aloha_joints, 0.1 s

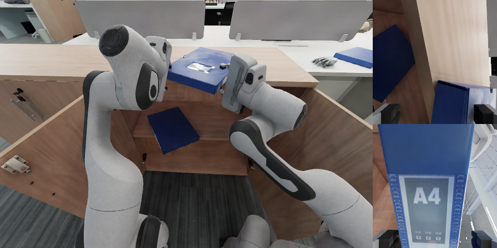R joints 65 -37 -28 -108 -6 165 -56, 443 -67 912, 76 65 0, 0 0 100, 74. L joints 18 -18 -19 -71 -16 103 -36, 454 141 904, 73 -20 -65, 62 -18 76, 74. Camera -59 38 1168, 70 4 -71, 5 -100 0
[0.306, -0.320, -0.328, -1.237, -0.271, 1.791, -0.626, 0.95, 1.137, -0.642, -0.487, -1.887, -0.099, 2.879, -0.974, 0.94]

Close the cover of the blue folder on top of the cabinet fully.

[0.306, -0.312, -0.321, -1.203, -0.273, 1.753, -0.625, 0.96, 1.137, -0.642, -0.487, -1.886, -0.099, 2.879, -0.974, 0.43]
